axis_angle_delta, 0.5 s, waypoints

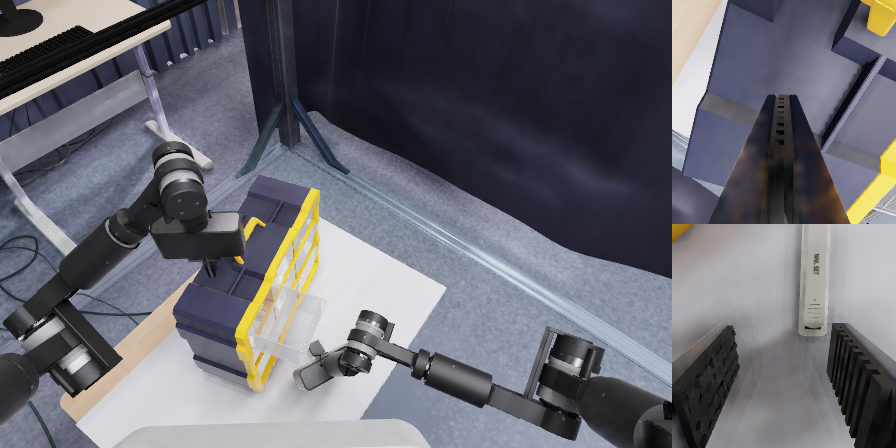R 432 -14 37, 34 26 -90, 49 -87 -7, 40. L 503 178 351, 1 0 -100, 2 -100 0, 0. Camera 8 -25 1102, 62 -4 -78, -4 -100 2

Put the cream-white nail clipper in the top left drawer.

right position: 3.9 0.5 -0.3; rotation: 0.93 -0.36 -0.13 4.3; gripper: 4.3
left position: 0.0 0.0 0.0; rotation: 0.79 -0.18 0.58 0.1
